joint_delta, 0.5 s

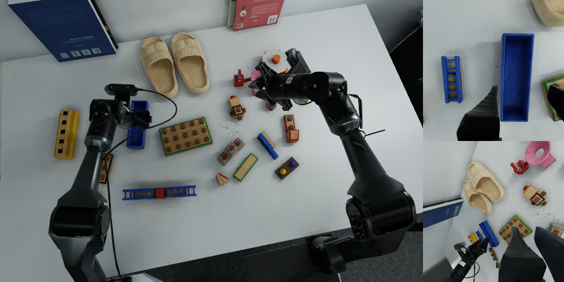R joints 4 102 -92 27 55 47, 448 -178 228, 44 42 -79, -63 -48 -61, 27. L joints -13 123 -104 -1 60 -1, 483 184 82, 25 -6 -97, -24 -97 0, 73. Camera 118 13 930, 29 -6 -96, -19 -98 0

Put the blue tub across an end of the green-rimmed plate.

R500500500500500500501 L501538530499429502501
